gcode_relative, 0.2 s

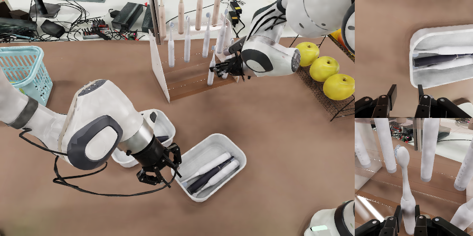R 637 -249 112, 60 54 -59, 67 -74 1, 23. L 140 -61 135, -21 -45 -87, 57 -78 26, 39. Camera -111 -69 769, 59 -1 -80, -2 -100 0

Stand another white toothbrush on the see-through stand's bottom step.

T1 G91 G1 X-3.4 Y-0.3 Z10.6 A0.2 B0.0 C0.6 S0.1
T2 G91 G1 X0.0 Y0.0 Z0.0 A0.0 B0.0 C0.0 S39.0
